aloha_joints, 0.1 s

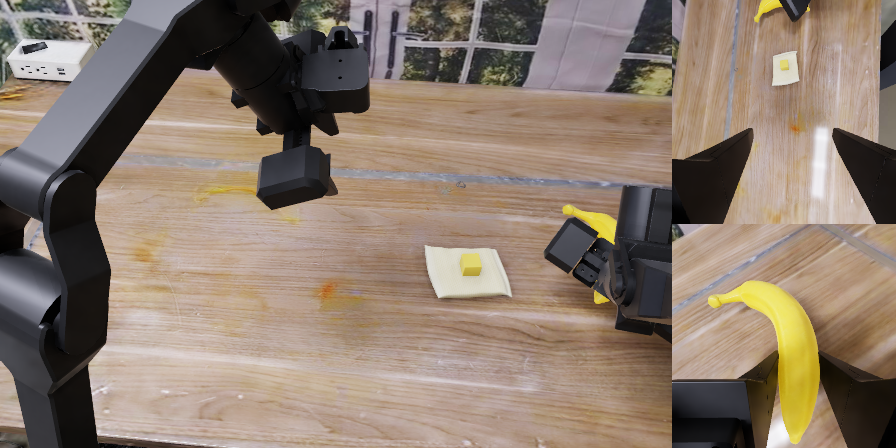R joints -6 92 43 0 10 26, 386 -325 52, 63 -25 -73, -53 -83 -18, 29. L joints -23 106 123 -85 17 62, 345 47 272, 20 -41 -89, -98 -7 -19, 74. Camera -122 -2 702, 66 6 -75, 9 -100 0
[-0.406, 1.856, 2.149, -1.490, 0.303, 1.075, 0.85, -0.112, 1.597, 0.751, 0.005, 0.180, 0.460, 0.34]

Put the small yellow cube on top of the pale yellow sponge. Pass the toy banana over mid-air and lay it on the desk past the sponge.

[-0.406, 1.856, 2.149, -1.490, 0.303, 1.075, 0.86, -0.154, 1.626, 0.736, 0.037, 0.206, 0.502, 0.00]
